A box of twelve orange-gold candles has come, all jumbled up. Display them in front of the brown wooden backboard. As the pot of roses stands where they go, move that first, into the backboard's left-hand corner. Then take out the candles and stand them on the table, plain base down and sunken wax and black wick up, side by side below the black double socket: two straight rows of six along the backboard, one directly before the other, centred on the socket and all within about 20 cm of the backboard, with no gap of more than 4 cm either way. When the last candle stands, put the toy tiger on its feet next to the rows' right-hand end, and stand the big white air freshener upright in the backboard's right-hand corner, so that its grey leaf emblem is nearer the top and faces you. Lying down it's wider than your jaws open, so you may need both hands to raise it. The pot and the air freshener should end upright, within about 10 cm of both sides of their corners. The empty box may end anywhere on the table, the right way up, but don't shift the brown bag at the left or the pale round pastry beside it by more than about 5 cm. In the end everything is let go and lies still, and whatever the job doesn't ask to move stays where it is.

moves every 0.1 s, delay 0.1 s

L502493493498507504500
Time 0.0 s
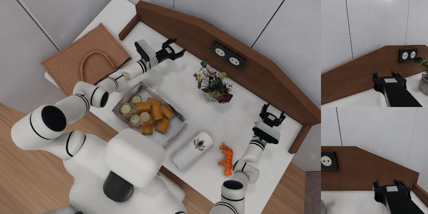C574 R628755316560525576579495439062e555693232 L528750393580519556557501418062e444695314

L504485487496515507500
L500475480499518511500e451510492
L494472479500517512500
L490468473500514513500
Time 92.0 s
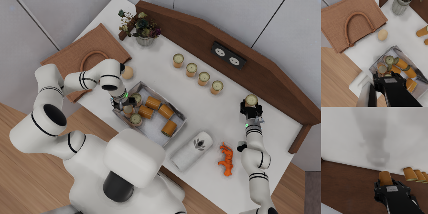C574 R602762325521558578403504523050e571685217 L466754322499600500599501512059e416686323

R501507500
R502504503501502501490
R502505502
R501503502500502501490
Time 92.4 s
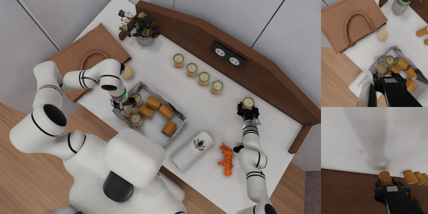C574 R601767324522560577404501526050e570686219 L466754322499600500599501512059e416685325

R501500502
Re502497502
Re503496502
R503496502501498498490
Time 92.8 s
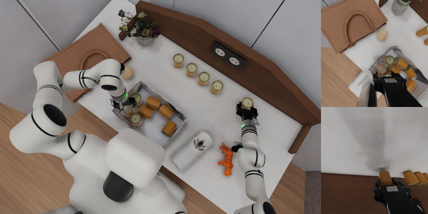C574 R600768324522561576404499528050e569686220 L466754322499600500599501512059e416685325

R503496502
R505496502
R504496502
R502497501
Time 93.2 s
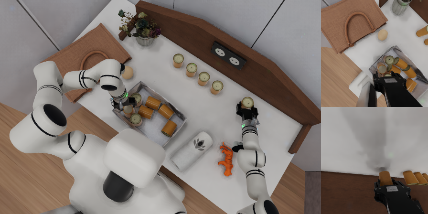C574 R601767324521560577404499527050e570685220 L466754322499600500599501512059e416685325

R503497500e498503498
R502498500
R502499500
R502499500
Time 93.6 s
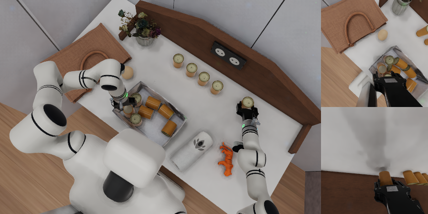C574 R601767324521560577404500527050e570685220 L466754322499600500599501512059e416685325

R502498500
R502498501
R502498501
R502498501
R502498501
R502498500
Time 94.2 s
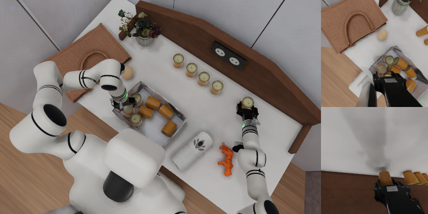C574 R601767324521560577404499527050e570685220 L466754322499600500599501512059e416685325

R502498500
R502498501
R502498501
R502498501
R502498500
R502498500
R502499500
R502499500
